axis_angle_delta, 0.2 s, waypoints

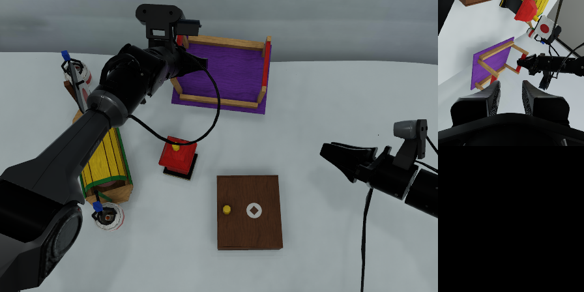R 391 -159 203, 50 80 -35, -38 56 74, 28. L 594 124 148, 63 -11 -77, 8 99 -8, 8. Camera 163 18 791, 36 2 -93, 6 -100 0

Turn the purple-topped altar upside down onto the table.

right position: 0.0 0.0 0.0; gripper: 2.8
left position: -0.9 2.3 -2.6; rotation: 0.06 0.99 0.13 8.3; gripper: 0.0
